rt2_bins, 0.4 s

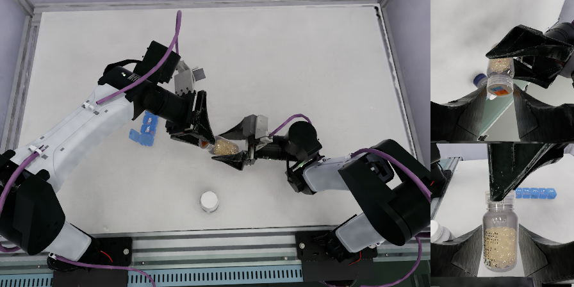R 236 -14 101, 12 99 -1, 99 -12 -2, 48. L 246 15 140, -11 -70 -71, -14 -69 71, 40. Camera 30 1 795, 30 -1 -95, -3 -100 0

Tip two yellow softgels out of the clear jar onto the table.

0 128 128 128 128 128 128 168 128 134 134 129 128 129 174
